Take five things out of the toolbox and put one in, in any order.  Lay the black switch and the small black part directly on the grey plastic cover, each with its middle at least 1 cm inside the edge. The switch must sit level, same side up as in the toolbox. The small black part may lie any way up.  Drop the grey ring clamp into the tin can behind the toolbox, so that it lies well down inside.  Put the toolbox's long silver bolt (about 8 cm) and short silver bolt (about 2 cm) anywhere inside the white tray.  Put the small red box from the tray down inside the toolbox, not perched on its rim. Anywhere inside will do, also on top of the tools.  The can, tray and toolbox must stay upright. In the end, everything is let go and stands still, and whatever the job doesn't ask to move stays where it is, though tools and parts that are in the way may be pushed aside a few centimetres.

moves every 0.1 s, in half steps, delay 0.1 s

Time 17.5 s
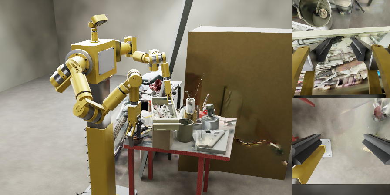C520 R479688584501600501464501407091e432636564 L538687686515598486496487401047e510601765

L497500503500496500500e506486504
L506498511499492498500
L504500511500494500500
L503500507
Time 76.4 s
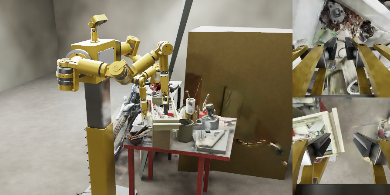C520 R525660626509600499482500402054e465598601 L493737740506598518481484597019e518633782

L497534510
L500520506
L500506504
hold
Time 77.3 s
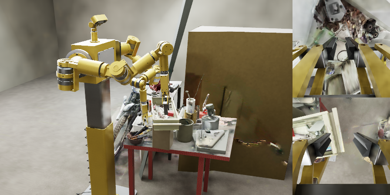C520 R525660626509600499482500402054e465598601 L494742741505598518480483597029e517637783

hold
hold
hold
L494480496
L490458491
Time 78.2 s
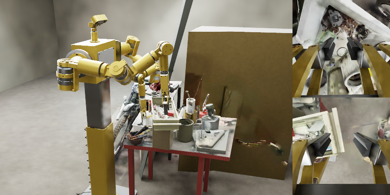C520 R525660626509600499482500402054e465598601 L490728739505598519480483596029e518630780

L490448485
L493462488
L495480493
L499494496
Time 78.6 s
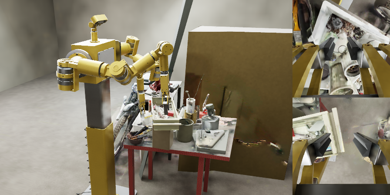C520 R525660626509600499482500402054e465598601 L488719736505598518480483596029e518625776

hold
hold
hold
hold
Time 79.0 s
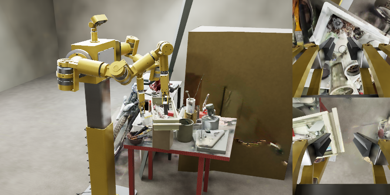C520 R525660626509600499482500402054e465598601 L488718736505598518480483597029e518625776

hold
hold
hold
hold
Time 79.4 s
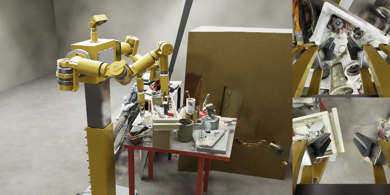C520 R525660626509600499482500402054e465598601 L488718736505598518480483597029e518625776

hold
hold
hold
hold
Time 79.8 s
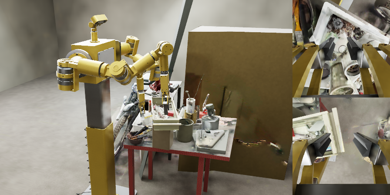C520 R525660626509600499482500402054e465598601 L488718736505598518480483597029e518625776

done
